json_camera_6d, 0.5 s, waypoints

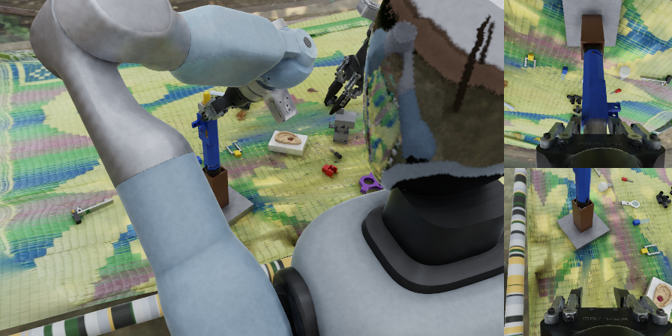R 180 -145 1095, -50 68 53, -17 -68 71, 44. L -89 -113 1019, -49 22 85, -71 46 -53, 36. Camera 883, 0 -75 -66
{"right": {"position": [0.180, -0.145, 1.095], "rotation": [-0.849, -0.266, -0.457, -0.171, -0.680, 0.713], "gripper": 0.044}, "left": {"position": [-0.089, -0.113, 1.019], "rotation": [0.505, 0.860, 0.069, -0.713, 0.461, -0.528], "gripper": 0.036}}

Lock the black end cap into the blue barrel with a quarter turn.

{"right": {"position": [0.180, -0.145, 1.096], "rotation": [-0.849, -0.264, -0.458, -0.172, -0.680, 0.712], "gripper": 0.044}, "left": {"position": [-0.091, -0.101, 1.030], "rotation": [0.502, 0.862, 0.069, -0.713, 0.458, -0.531], "gripper": 0.000}}
